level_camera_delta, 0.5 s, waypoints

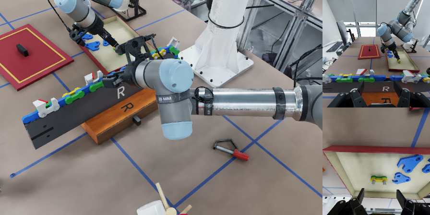R -159 833 1106, 46 82 35, -61 0 79, 88. L -95 658 713, -54 57 61, 75 0 66, 83. Camera 904, 5 75 66, 100 -7 0

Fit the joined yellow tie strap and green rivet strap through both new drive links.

R500500500 L532462525500501500501
